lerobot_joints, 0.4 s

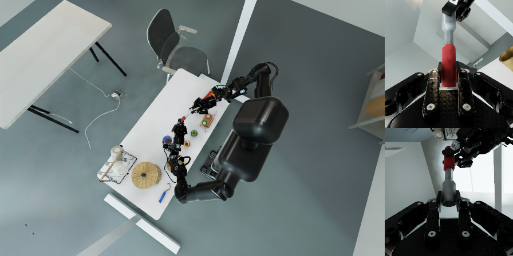R joints 64 -61 -8 112 -93 -32 10, 366 -86 361, 55 84 -5, -81 54 21, 28. L joints -36 20 -22 -70 6 -39 -22, 404 -6 296, 44 -88 20, -47 -41 -78, 26. Camera 147 261 1297, 16 -25 -95, -85 -53 0
{"right_j1.pos": 63.7, "right_j2.pos": -60.7, "right_j3.pos": -7.8, "right_j4.pos": 112.1, "right_j5.pos": -93.2, "right_j6.pos": -31.6, "right_j7.pos": 9.9, "right_grip.pos": 32, "left_j1.pos": -36.1, "left_j2.pos": 19.7, "left_j3.pos": -22.0, "left_j4.pos": -70.3, "left_j5.pos": 6.0, "left_j6.pos": -38.6, "left_j7.pos": -21.5, "left_grip.pos": 29}

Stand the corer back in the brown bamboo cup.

{"right_j1.pos": 63.7, "right_j2.pos": -60.7, "right_j3.pos": -7.8, "right_j4.pos": 112.0, "right_j5.pos": -93.2, "right_j6.pos": -31.6, "right_j7.pos": 10.0, "right_grip.pos": 12, "left_j1.pos": -36.1, "left_j2.pos": 19.7, "left_j3.pos": -22.0, "left_j4.pos": -70.3, "left_j5.pos": 6.0, "left_j6.pos": -38.6, "left_j7.pos": -21.5, "left_grip.pos": 55}
